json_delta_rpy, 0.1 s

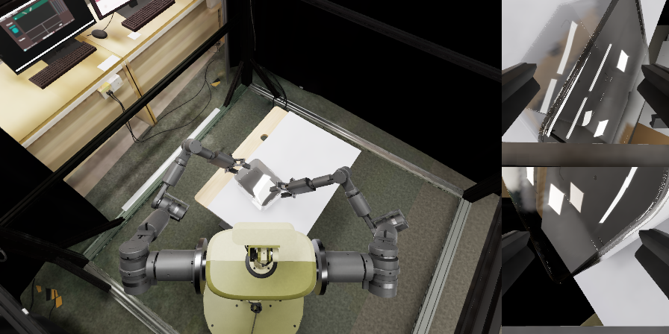R 397 -99 98, 4 75 -66, -4 -66 -75, 78. L 523 61 99, -3 -75 -66, -4 -66 75, 78. Camera -118 39 1387, 46 -1 -89, 1 -100 1

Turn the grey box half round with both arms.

{"right": {"position": {"x": 4.5, "y": -1.9, "z": -1.2}}, "left": {"position": {"x": -4.5, "y": 3.0, "z": -0.5}}}
